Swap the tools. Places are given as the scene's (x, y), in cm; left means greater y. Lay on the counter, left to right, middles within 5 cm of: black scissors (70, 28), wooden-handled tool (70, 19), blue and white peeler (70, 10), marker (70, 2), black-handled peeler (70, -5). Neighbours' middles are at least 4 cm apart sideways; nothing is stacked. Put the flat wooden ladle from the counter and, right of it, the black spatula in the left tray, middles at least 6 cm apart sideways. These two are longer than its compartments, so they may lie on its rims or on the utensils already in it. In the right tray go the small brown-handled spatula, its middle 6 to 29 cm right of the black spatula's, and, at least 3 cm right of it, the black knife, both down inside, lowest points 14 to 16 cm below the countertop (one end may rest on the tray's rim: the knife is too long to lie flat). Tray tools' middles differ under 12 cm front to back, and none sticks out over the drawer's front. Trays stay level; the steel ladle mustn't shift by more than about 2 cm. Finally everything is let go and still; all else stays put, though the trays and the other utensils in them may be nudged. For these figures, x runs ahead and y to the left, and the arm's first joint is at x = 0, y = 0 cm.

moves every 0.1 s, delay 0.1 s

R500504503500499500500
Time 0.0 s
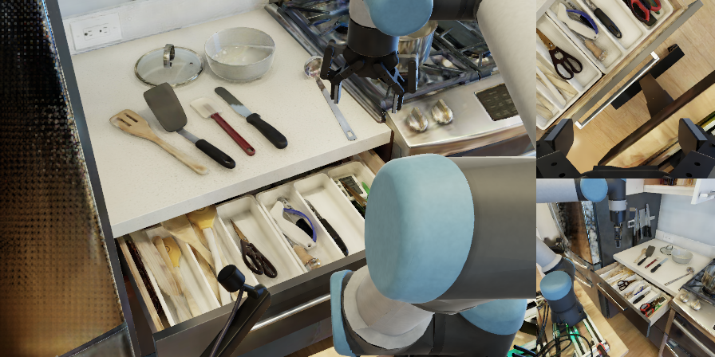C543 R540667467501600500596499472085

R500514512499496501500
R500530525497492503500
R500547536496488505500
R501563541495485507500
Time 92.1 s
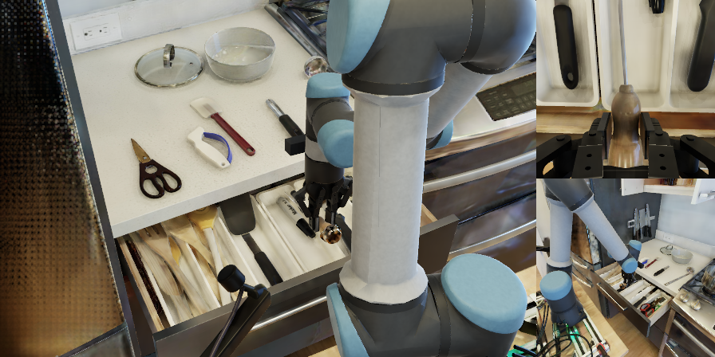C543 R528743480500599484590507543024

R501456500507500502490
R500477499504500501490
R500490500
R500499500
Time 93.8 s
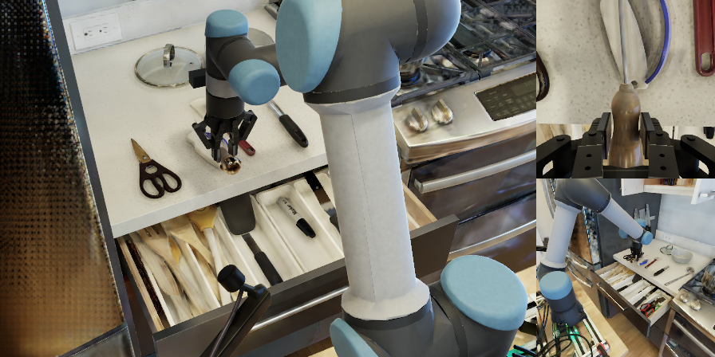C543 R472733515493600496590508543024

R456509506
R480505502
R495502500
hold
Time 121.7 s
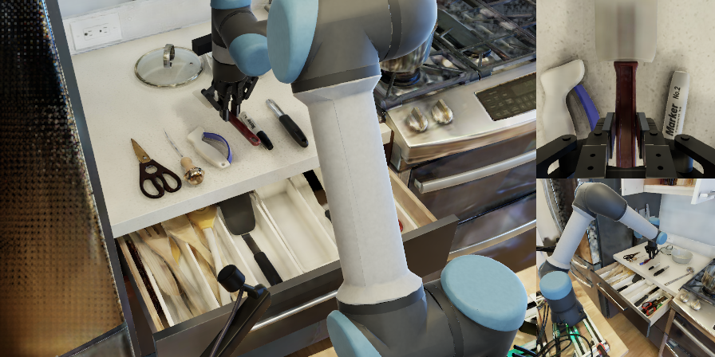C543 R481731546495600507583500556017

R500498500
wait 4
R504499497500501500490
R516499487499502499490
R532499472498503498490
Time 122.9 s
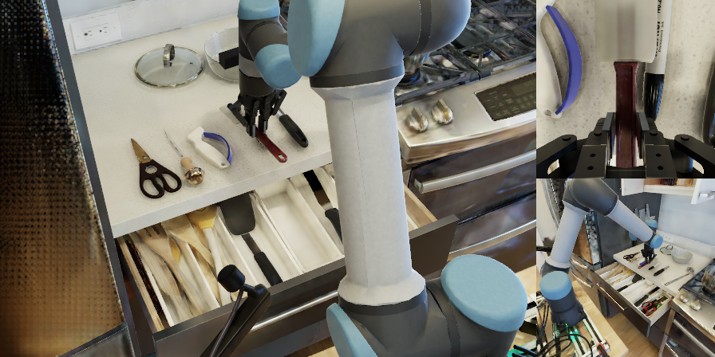C543 R501731525499600502586500550017

R559508419495507497490
R552510420496506497490
R542510428496505498490
R532510442497504498490
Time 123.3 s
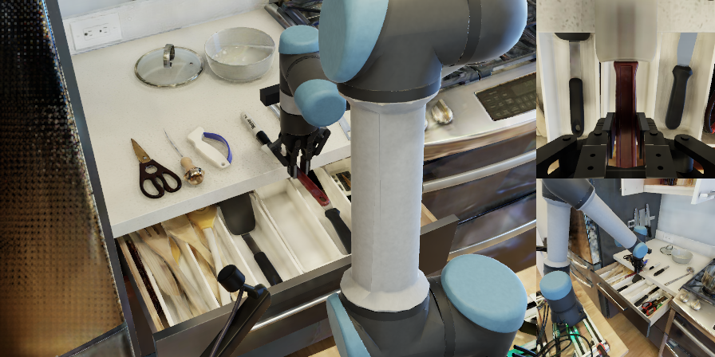C543 R521735496502600495590500543017

R519506463498502499490
R509503484
R503501497
hold
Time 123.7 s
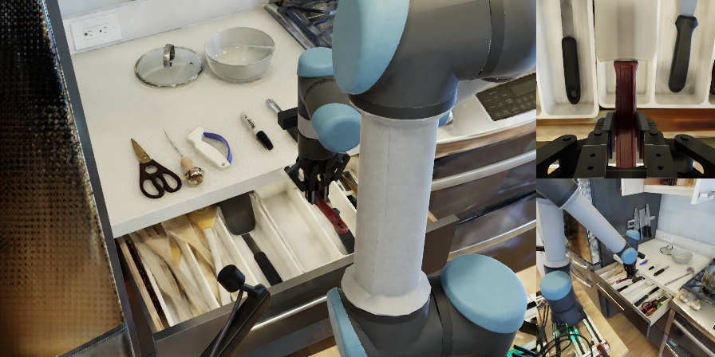C543 R526736487503600494591500542017

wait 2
R500507500
R500512500499500499490
R500516500
R500516500498500499490
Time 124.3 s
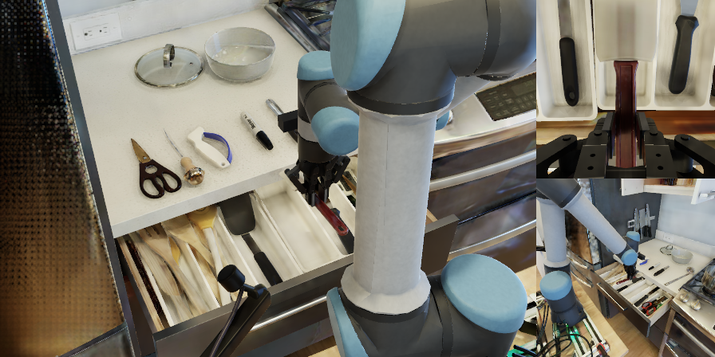C543 R526739487503600493591500542017

R499516501
R499516501
R499516501499500499490
R499517500
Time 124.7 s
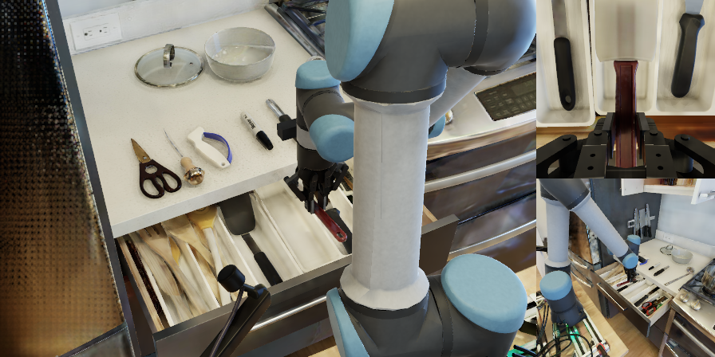C543 R526745487504600492591500542017

R499517501498500499490
R499516502
R498515504
R497514506499500499490
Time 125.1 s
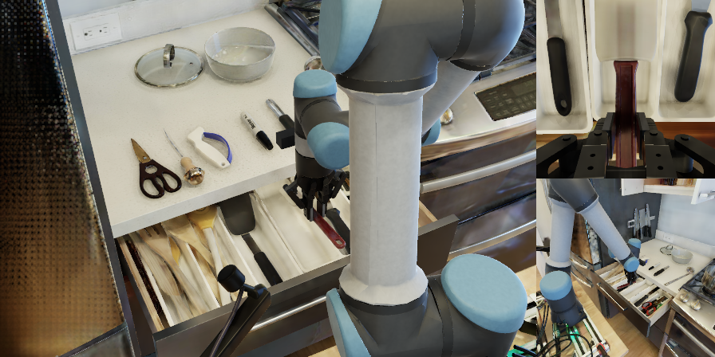C543 R525750488504599490591500542017

R495512509
R495510510
R494508512
R494507513
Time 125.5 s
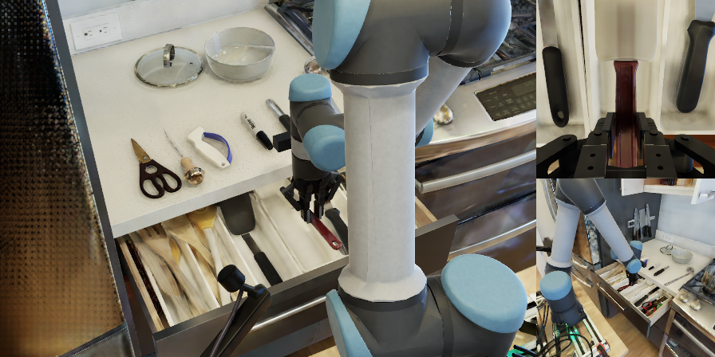C543 R524754491505599489591500541017

R493507513
R494508512
R494511510501500501490
R495512509
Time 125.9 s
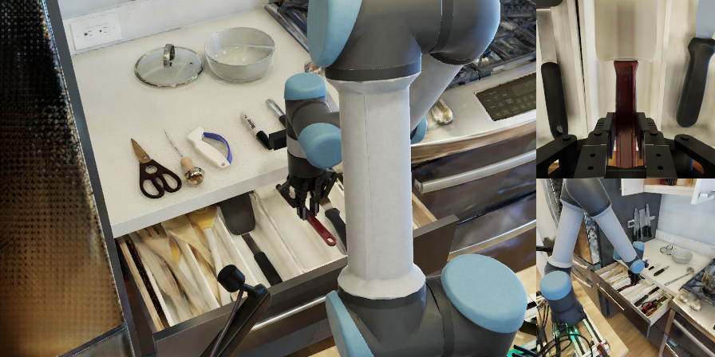C543 R522757496505599490591500541017

R496514507502500501490
R497515506502500501490
R497516504503500501490
R497516502502500502490
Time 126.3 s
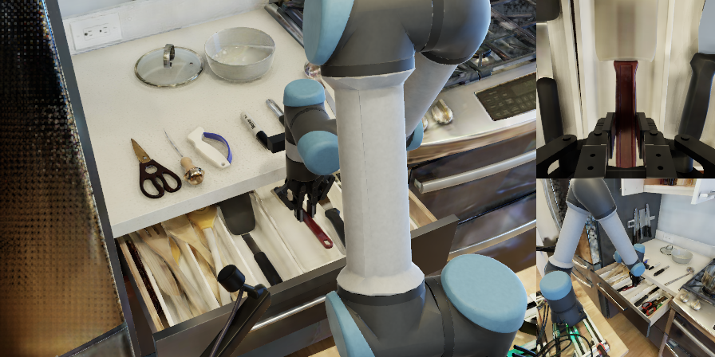C543 R521762499504600493591500541017

R498516501502500501490
R498517501502500501490
R499517501503500501490
R499517500503500502490
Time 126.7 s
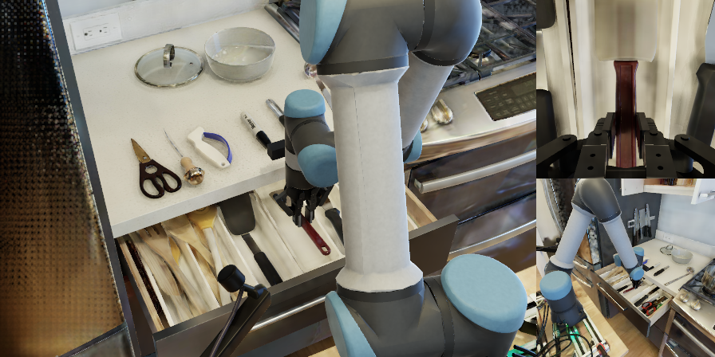C543 R520767500502600496591500541017

R499516500503500502490
R499517500
R499517500503500501490
R499517500503500502490
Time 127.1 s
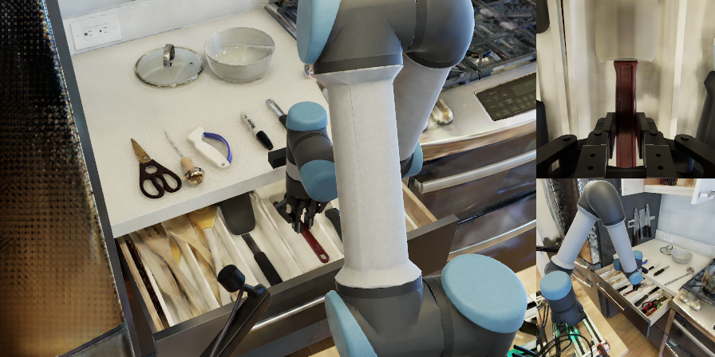C543 R520773500500600500591500541017

R499516500504500502490
R499517500503500502490
R499517499504500502490
R499517499504500502490
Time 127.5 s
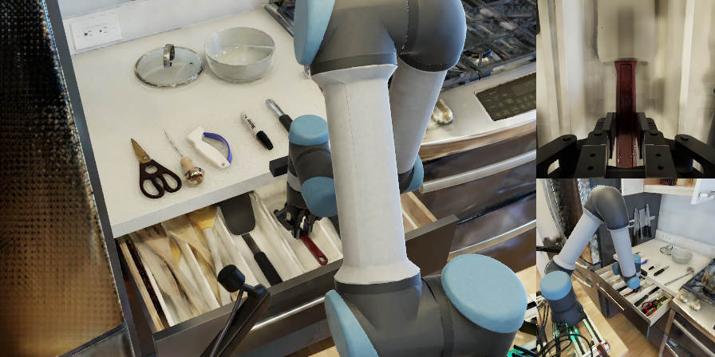C543 R520778501498600505591500541018

R500500500500500500490
R500500500
R500489501
hold
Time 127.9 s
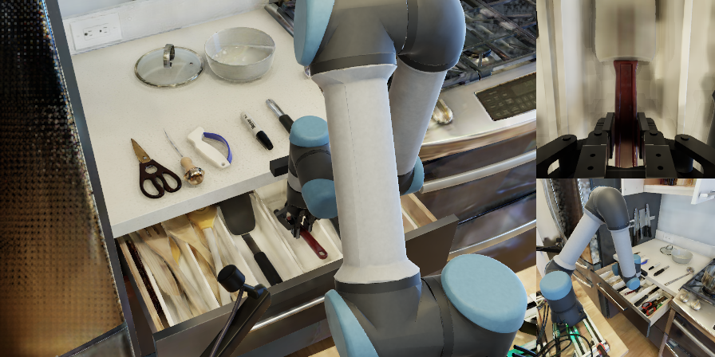C543 R520777501498600506591500541017

hold
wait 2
R499500501502500500490
R499500502
R499501502502500501490
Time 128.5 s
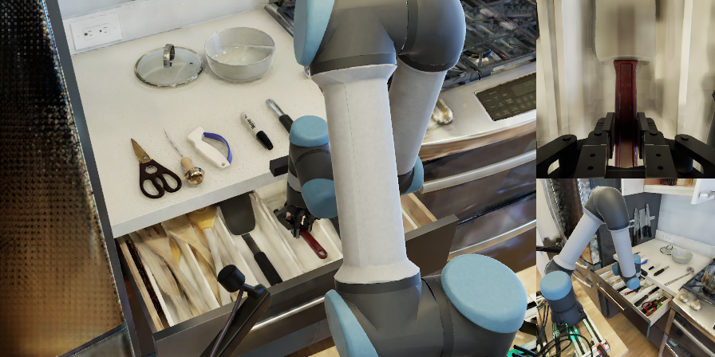C543 R519777502498600507591499541017

R499502501501500501490
R498502502502500501490
R498502501502500501490
R499502501
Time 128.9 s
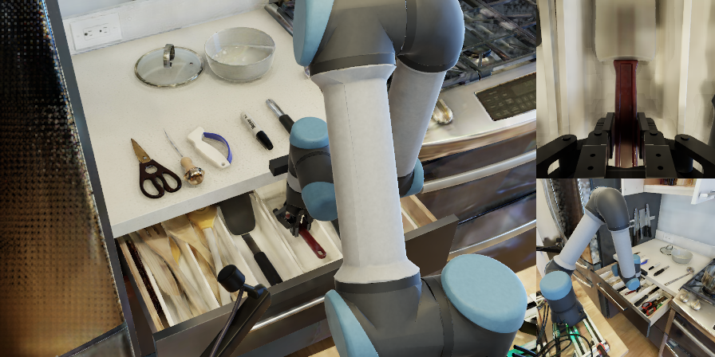C543 R519777503497599510591499541017

R499502500501500501490
R499502501502500501490
R499502501
R499503501502500501490
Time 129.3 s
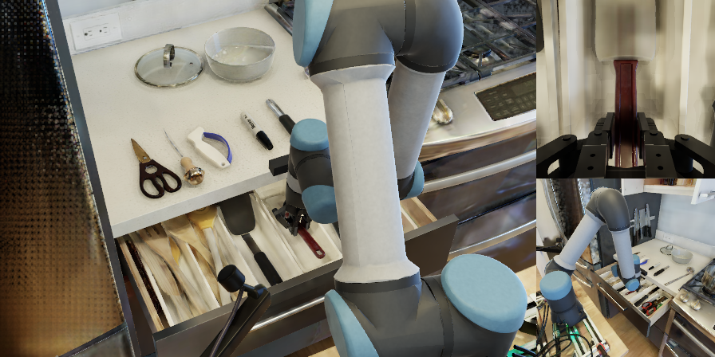C543 R518777504495599512591499541017

R499503500
R499504500502500502490
R500504500502500502490
R500504500503500502490
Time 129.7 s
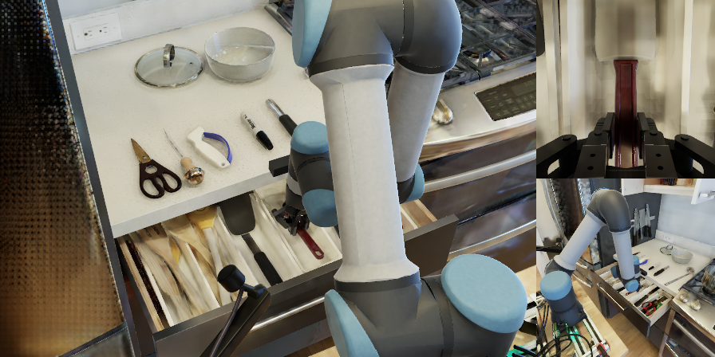C543 R518778504494599515591500541017

R500503500
R500504500502500501490
R499504500502500501490
R499504500503500501490
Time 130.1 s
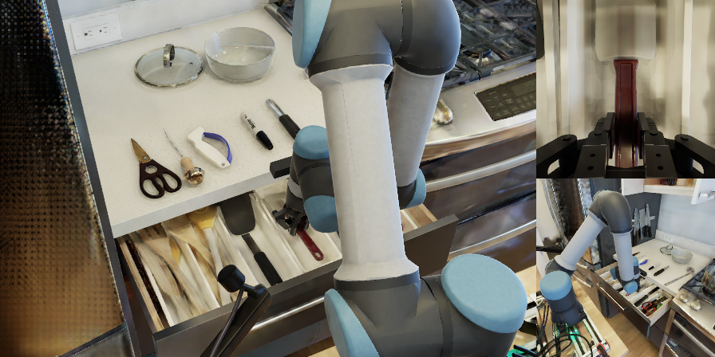C543 R518779505492598518591500541017

R500503500
R500504499502500501490
R500504499
R500504499502500502490
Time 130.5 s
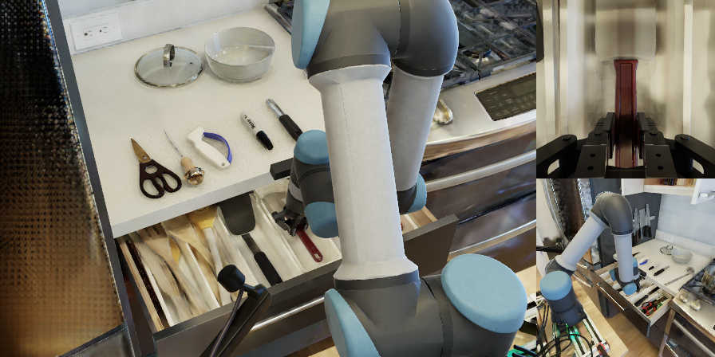C543 R517780505491597521591499541017

R500504500502500501490
R500504500502500501490
R500504499502500501490
R501504499502500501490
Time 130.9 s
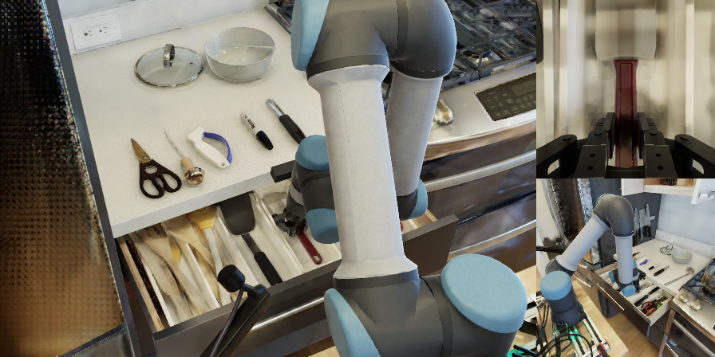C543 R517780505490597523591499541017

R501504499
R501503499
R500502499
hold
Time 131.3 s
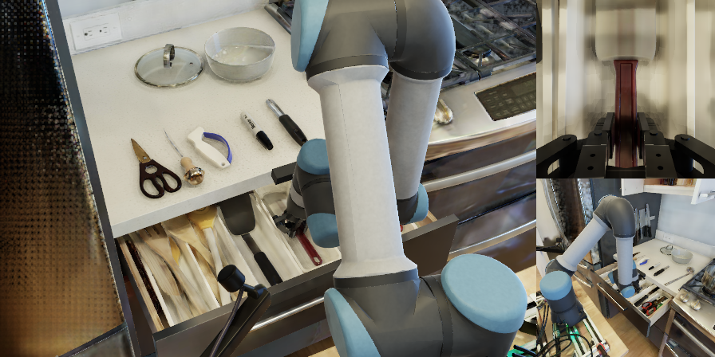C543 R517781505490596525591499541017

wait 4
R501500500501500501514
R501500500501500501506
R500500500500500500506
hold
